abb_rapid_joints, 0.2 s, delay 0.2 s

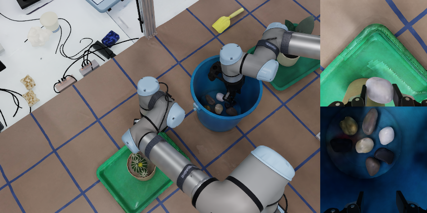R joints 115 -72 90 -97 -91 7, 448 -30 165, -20 -11 -97, 31 -95 4, 50. L joints -85 -108 -98 -74 101 45, 544 339 134, -18 17 -97, -65 -76 -1, 39. Camera 158 520 1454, 32 -20 -93, -61 -79 -4
T_ROB_R: MoveAbsJ [114.6,-71.6,90.4,-96.8,-91.2,7.4], vmax, fine, tool0;
T_ROB_R: g_MoveTo 50.2;
T_ROB_L: MoveAbsJ [-84.9,-108.0,-97.7,-74.1,100.6,44.5], vmax, fine, tool0;
T_ROB_L: g_MoveTo 39.4;

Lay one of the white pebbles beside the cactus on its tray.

T_ROB_R: MoveAbsJ [115.0,-70.1,94.1,-101.8,-91.1,7.8], vmax, fine, tool0;
T_ROB_R: g_MoveTo 49.4;
T_ROB_L: MoveAbsJ [-83.4,-110.1,-99.7,-70.0,101.5,46.5], vmax, fine, tool0;
T_ROB_L: g_MoveTo 0.4;
